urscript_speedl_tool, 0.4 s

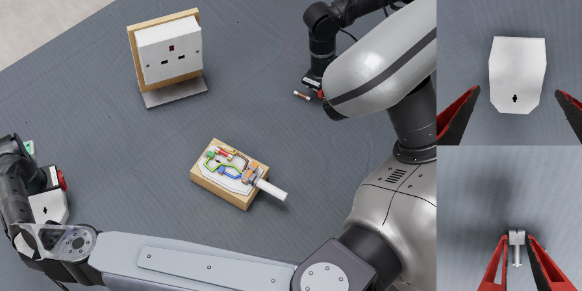R 262 1120 781, 16 98 -12, -61 0 -79, 21. L -382 1072 479, -4 99 13, 96 0 29, 98. Camera 1132, 0 87 49, 100 0 0

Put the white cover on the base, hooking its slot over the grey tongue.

speedl(in_tool([0.001, 0.002, -0.002, -0.01, 0.00, -0.02]), a=5) # right
rq_move(162) # right
speedl(in_tool([0.000, 0.000, 0.000, 0.00, 0.00, 0.00]), a=5) # left
rq_move(0) # left
